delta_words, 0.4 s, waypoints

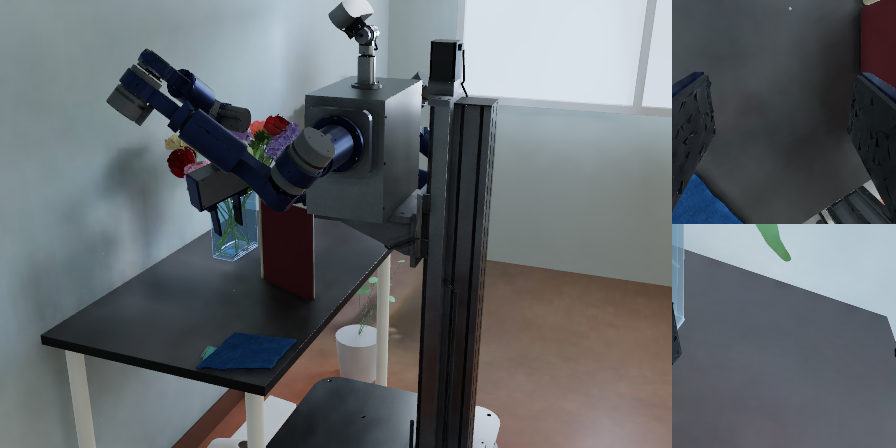R -148 697 2178, -86 36 36, 26 -29 92, 86. L -261 618 1688, 4 95 30, 75 -22 62, 53. Base. Camera 844, 0 34 94, 100 0 0

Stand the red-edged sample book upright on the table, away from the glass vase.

R tipaway 0 L right 90 up 63 away 114 tipnear 10 ccw 5 tipleft 6 B500500500
